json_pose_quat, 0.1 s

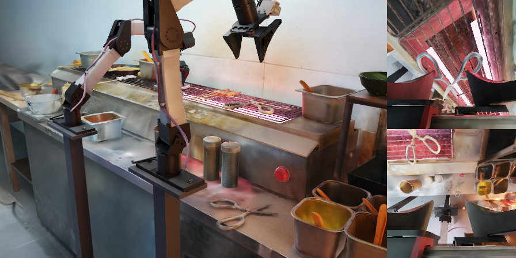R 267 -337 439, 47 -1 -88, -2 -100 0, 87. L 480 271 236, 17 31 -93, 89 -45 1, 86. Camera -578 -1022 575, 64 70 -32, 74 -68 0
{"right": {"position": [0.267, -0.337, 0.439], "rotation": [0.002, 0.970, -0.009, 0.244], "gripper": 0.087}, "left": {"position": [0.480, 0.271, 0.236], "rotation": [0.090, -0.838, -0.515, -0.156], "gripper": 0.086}}

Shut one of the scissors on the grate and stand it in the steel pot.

{"right": {"rotation": [0.002, 0.969, -0.009, 0.245]}, "left": {"position": [0.475, 0.267, 0.233], "rotation": [0.092, -0.843, -0.507, -0.153], "gripper": 0.087}}
